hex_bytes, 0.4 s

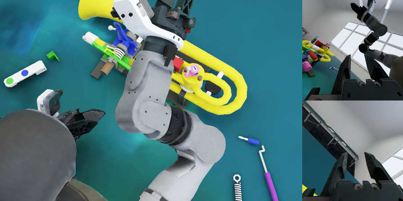R 47 498 395, 31 -23 92, 59 -72 -37, 39. L -112 749 251, 85 -52 9, -30 -61 -73, 32. Camera 949, 0 93 36, 100 0 0

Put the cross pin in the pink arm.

5C79448666E86B79FC81D8008008008008008009D4
